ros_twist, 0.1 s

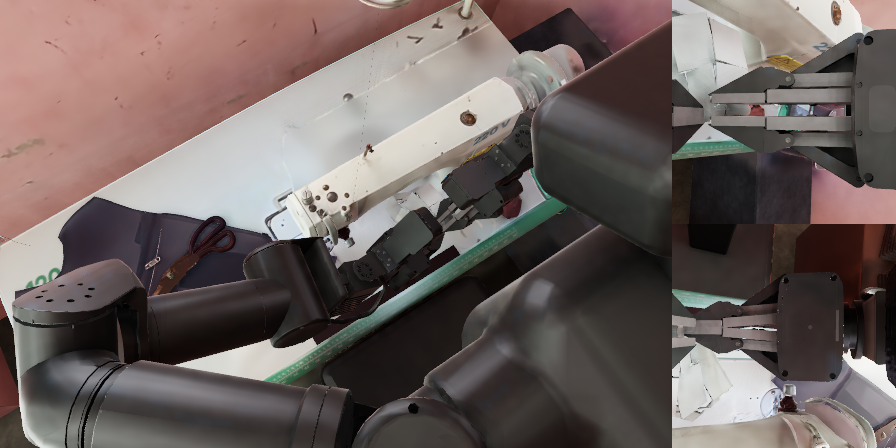R 189 -34 205, -3 47 -88, 100 6 0, 9. L 183 -8 168, 6 -84 -55, -100 -7 0, 0. Camera 83 240 939, 25 -15 -96, -53 -85 0

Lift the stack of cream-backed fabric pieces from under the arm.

right_twist: {linear: {x: 0.000, y: 0.000, z: 0.000}, angular: {x: 0.00, y: 0.00, z: 0.00}}
right_gripper: {position: 0.000}
left_twist: {linear: {x: -0.011, y: 0.087, z: 0.047}, angular: {x: 0.00, y: 0.00, z: 0.00}}
left_gripper: {position: 0.020}
